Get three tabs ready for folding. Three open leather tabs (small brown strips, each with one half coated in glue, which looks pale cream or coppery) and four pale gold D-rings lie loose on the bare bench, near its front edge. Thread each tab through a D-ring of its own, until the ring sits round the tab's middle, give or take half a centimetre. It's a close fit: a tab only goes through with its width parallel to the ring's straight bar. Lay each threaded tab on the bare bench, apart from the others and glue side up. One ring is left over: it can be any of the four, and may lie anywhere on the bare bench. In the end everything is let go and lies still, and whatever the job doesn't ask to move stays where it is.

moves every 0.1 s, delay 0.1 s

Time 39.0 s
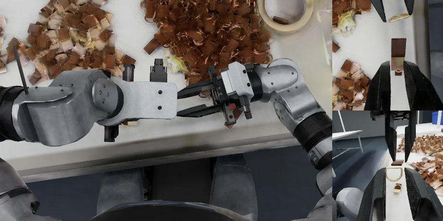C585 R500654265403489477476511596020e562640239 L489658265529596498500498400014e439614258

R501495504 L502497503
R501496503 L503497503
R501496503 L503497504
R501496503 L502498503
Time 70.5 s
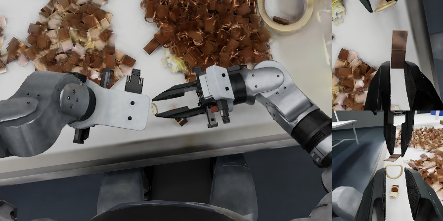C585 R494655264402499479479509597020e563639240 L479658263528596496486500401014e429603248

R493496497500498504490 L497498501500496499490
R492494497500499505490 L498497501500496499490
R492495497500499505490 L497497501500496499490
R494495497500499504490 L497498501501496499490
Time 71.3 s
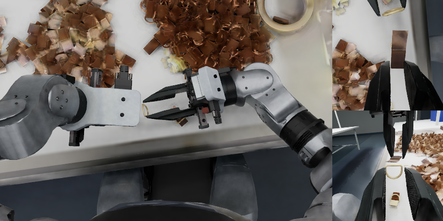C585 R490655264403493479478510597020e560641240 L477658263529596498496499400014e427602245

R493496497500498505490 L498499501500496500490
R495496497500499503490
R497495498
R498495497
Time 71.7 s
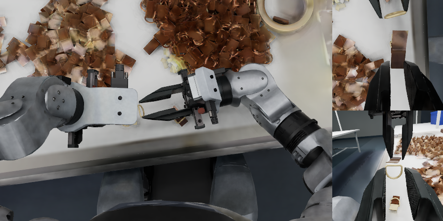C585 R489655264403491479478509597020e558642240 L476658263529596498500498400014e427602244

R498496497 L500499501
R498496497 L500499501
R498496497
R498497498
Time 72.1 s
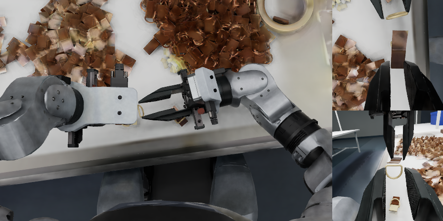C585 R488654263403490478477509597020e558642240 L477657263529596499500499400014e427602244

R499498499
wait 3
R498500500
R496499501500501501490
R496500501
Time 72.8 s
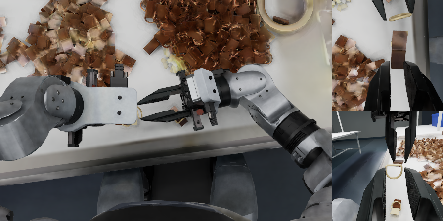C585 R488653263403489477476509597020e558642240 L476657263529596499500499400014e427602244

R496501501501502500490
R498501500
R499502499
hold
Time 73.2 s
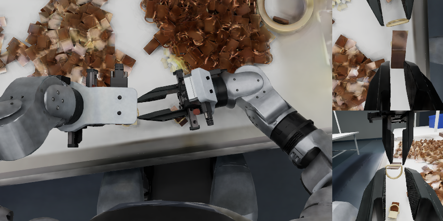C585 R487653263403488480479509597020e558642240 L476657263529596499500499400014e427602244

hold
hold
hold
hold
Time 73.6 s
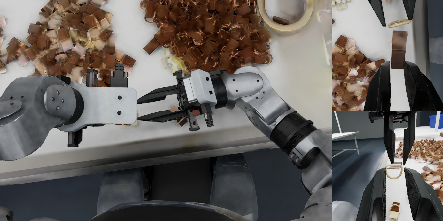C585 R487653263403488479478508597020e558642240 L476657263529596499500499400014e427602244

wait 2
R498501500
R497501500
R496501500
R496501499
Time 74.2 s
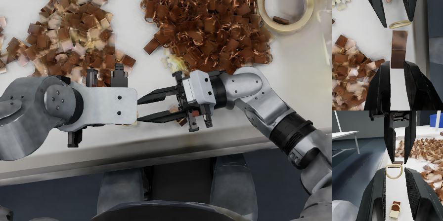C585 R486654263403489479478508597020e557643240 L476657263529596499500499400014e427602244

R497500498
R498500497
R499499497
R499499497500501501490
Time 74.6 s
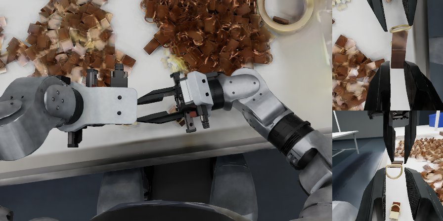C585 R485654262403489480479508597020e557643240 L476657263529596499500498400014e427602244

R498499497501502500490
R498499498501504500490
R497499499502504500490
R497500499502505500490
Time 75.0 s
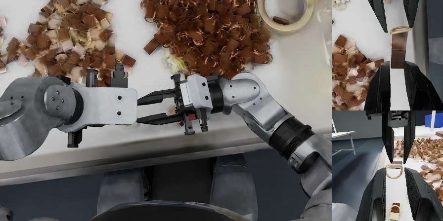C585 R485654262402489484483508598020e558643238 L476657263529596498500498400014e427602244

R497500500502504500490
R497500499502504500490
R497500499
R498499499
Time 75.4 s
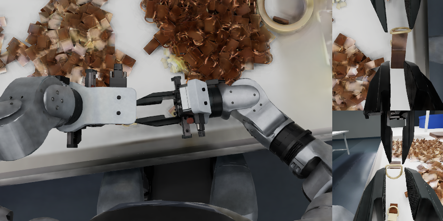C585 R484654262401489489488506599020e558644237 L476657263529596498501498400014e427602244

R498499499
R499499499
R499499499
R499500498
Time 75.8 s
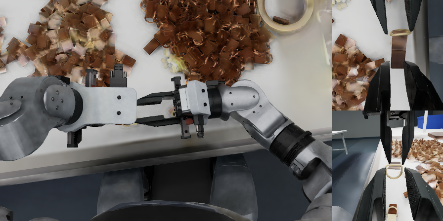C585 R484654262401489490489505599020e558644237 L477657263530596499500498400014e427602244

hold
hold
hold
hold
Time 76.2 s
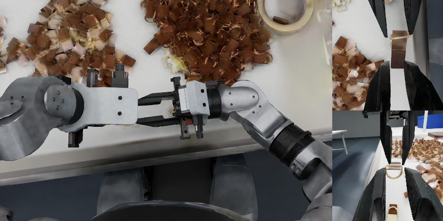C585 R484654262401489490489505599020e558644237 L477657263530595499500498400014e427602244

hold
hold
hold
R498500501500502500490
R496500501501505500490
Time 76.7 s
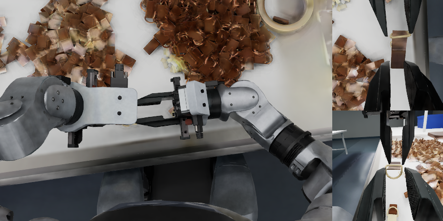C585 R484654262401489490489505599020e558644236 L476657263529596498500498400014e427602244

R494501501502508500490
R493501500503508500490
R494500500502505500490
R495500500502504500490
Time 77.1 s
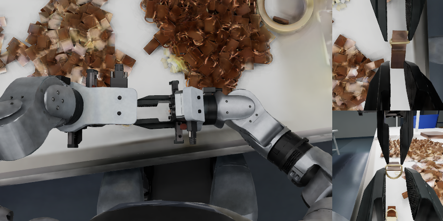C585 R482655262401490498497504600020e558645234 L476657263529596498500498400014e427602244

R494501501502504500490
R495501500502504500490
R495500500501503500490
R496500500501502500490
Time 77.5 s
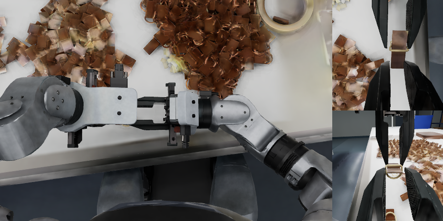C585 R480656262401490502502502600020e557645233 L476657263529596498500498400014e427602244

R497500500
hold
hold
hold
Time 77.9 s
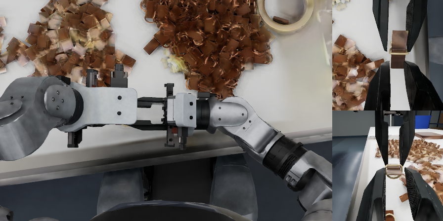C585 R479656262401490503503502600020e557646233 L476657263529596498500498400014e427602244

hold
R499501500
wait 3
R500500500500500500514
R500500500500500500514
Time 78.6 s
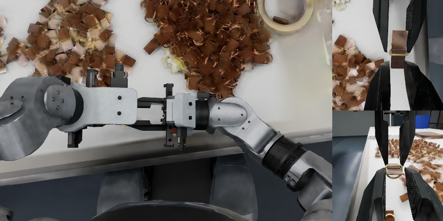C585 R479656262401490503503502600021e557646233 L476657263529596498500498400014e427602244

R500500500500500500511
hold
hold
hold
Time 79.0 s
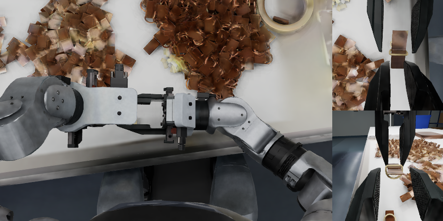C585 R479656262401490503503502600032e557646233 L476657263529596498500498400014e427602244

hold
R502499500 L496504499
R505499500 L492508497500499501490
R506497500 L489512496
R508497500 L492514495500500502490
R509495501 L494516495500500502490
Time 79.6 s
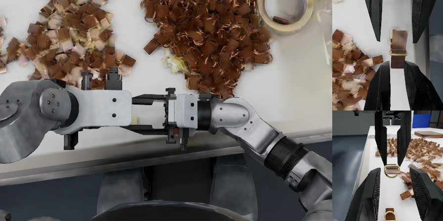C585 R480656262400491503503501600032e558645233 L474660262529596499502498400014e426602242

R510495501 L495517493
R510494501 L495517492500500502490
R510495501 L496516493
R510495502 L496516493500500502490
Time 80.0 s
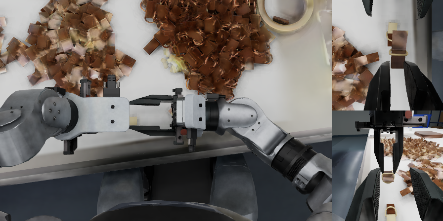C585 R484655262400491503503502600032e560644232 L472666260526596500503499400014e425604241

R509495502 L496516493499500502490
R510495502 L494516493
R512495502 L492516494499500502490
R513495502 L491516496
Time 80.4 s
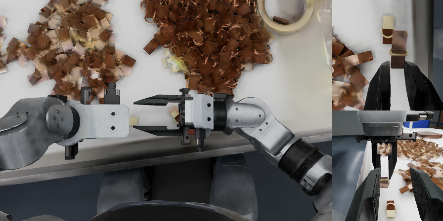C585 R486655262400491503503502600032e562643231 L471670258525597499503498400014e425606240

R513495502 L490516497
R512495502 L490516496
R510496503 L491513497500500502490
R512496503 L490509498
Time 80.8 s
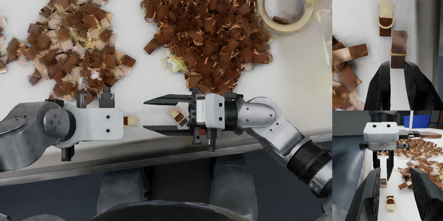C585 R490654262400491503503502600032e565642230 L467675258524597499503499400014e424607238

R516497503 L486507498
R519497503 L483507497
R516497504 L485506496
R517498505 L487505496
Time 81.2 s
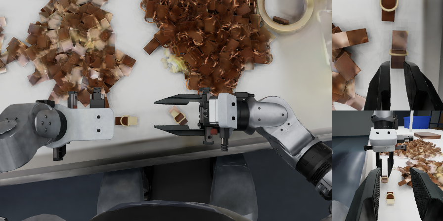C585 R495653262400490502502502600032e567640229 L463677258523597501504500400014e423606236

R518498505 L486505496
R520498505e505497493 L485505497
R517498504e503498493 L486505497
R517498505 L488505496
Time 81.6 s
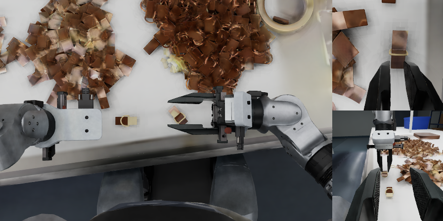C585 R501653262401490502502502600032e569639228 L458678258523597501503500400014e422604233

R517499505 L489505495
R520499505 L489505495498500502490
R518499505 L491505496
R518499505 L491505495498500503490
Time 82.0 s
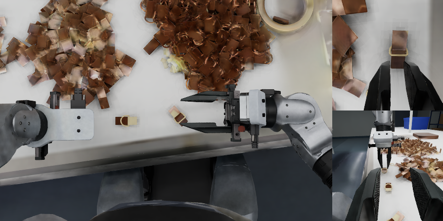C585 R505652263401490502502502600032e570638227 L456679258523597501503500400014e422603232

R519499505 L493505495498500503490
R521499505 L493505495498500504490
R518499505 L494504495498499504490
R518499505 L496503495498499503516
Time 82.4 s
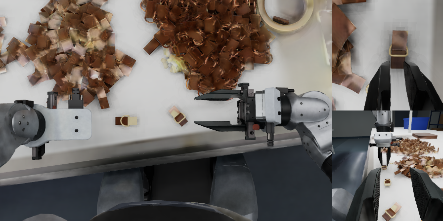C585 R510652263401489502502502600032e571637226 L454680258520598501503500400014e422604232

R519499505 L497503495499500502516
R521499505 L498502495499500501512
R519499505 L500502495
R519499505 L499498496
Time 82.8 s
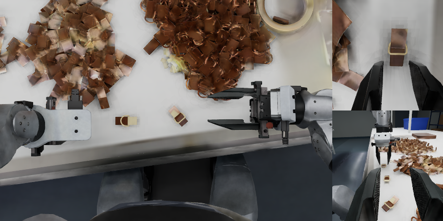C585 R515652264401489502502502600032e572636226 L453680258518598500503499400028e422604232

R520499505 L498494498
R521499505 L498492498
R518499505 L502488500500504500500
R516499505 L505485501500508500500
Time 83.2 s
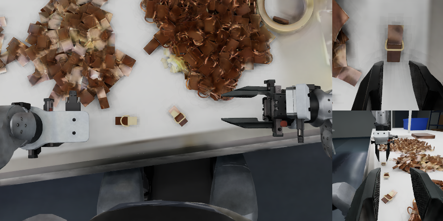C585 R521652264401489502502502600032e572635226 L452678257517598499503499400028e422602231

R512499504 L505488501500508500500
R509499504 L507490502501508501500
R506499504 L511491502501507501500
R505499504 L513490503501508501500
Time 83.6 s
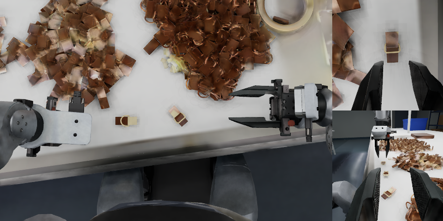C585 R523652264401489502502502600032e573635226 L454674257517598498494499400028e422601231

R505498504 L514491502501508501500
R505498504 L513491503501508501500
R503499503e504494504 L509493502501505501500
R502500502e504494505 L510495503501505501500
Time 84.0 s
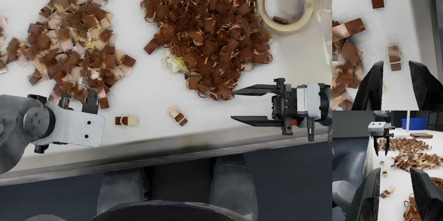C585 R524652265401489503503502600032e573635226 L459671258516599497485499401028e423602234

L513496503501506501500
L516495504501508501500
L514495504501508502500
L514495504501508502500
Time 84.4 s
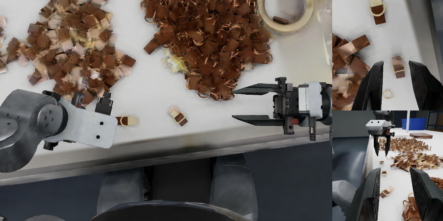C585 R524652265401489503503502600032e574634228 L464670259515599495477499403028e424604238

L510496503501505501500
L510497503501505501500
L512497503501506501500
L516497504502508501500
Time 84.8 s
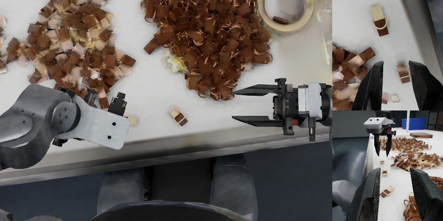C585 R524652265401489503503502600032e574634228 L469669260514599494468499405028e426606243

L515497503502507502500
L515497504501507502500
L510498504501505501500e508507510
Re502495504 L509499504501505501500e508507509
